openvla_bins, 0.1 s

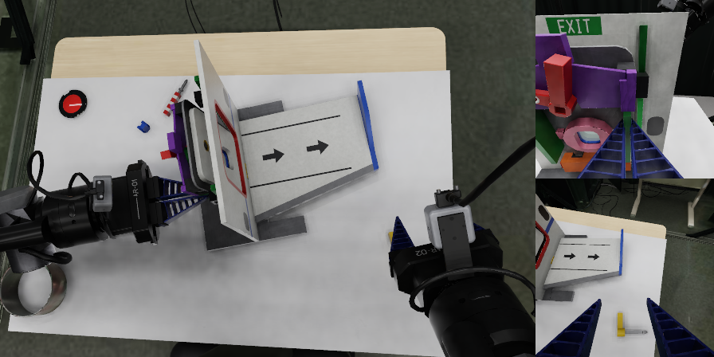R 203 51 637, -8 -57 82, 97 -25 -7, 58. L -96 22 719, 98 -19 -8, 17 96 -23, 8. Camera 856, -13 -21 -97

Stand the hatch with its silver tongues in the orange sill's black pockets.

128 128 128 128 128 128 144 128 129 130 128 128 128 0
